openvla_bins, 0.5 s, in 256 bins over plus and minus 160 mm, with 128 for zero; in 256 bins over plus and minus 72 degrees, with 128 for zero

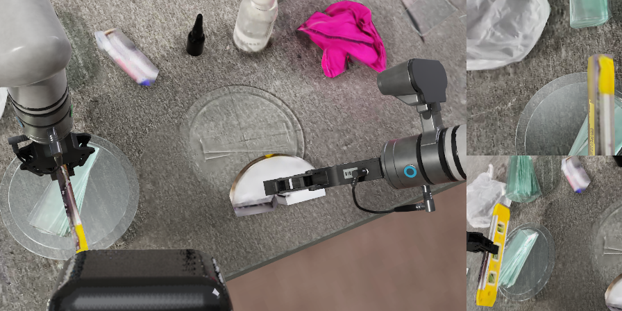R 72 35 772, -77 17 61, 61 -8 79, 62. L -226 18 802, -15 40 91, 93 -24 26, 15. Camera 864, 15 -41 -90

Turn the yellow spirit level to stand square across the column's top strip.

128 128 128 128 128 128 255 128 128 128 139 96 56 0
